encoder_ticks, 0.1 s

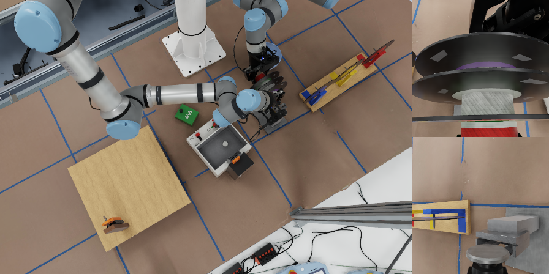R joints 40 -33 75 -54 128 80, 521 126 221, -1 56 -83, 2 -83 -56, 33. L joints -23 -124 -124 -73 -83 -75, 398 122 224, 39 1 -92, 2 -100 0, 61. Camera 787 -377 1445, -22 13 -97, 50 86 0
2500,1669,2896,1439,3505,2964,33,1790,635,640,1218,1103,1190,61

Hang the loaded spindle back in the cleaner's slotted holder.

2547,1614,2926,1453,3566,2939,0,1789,521,734,1247,1102,1170,21
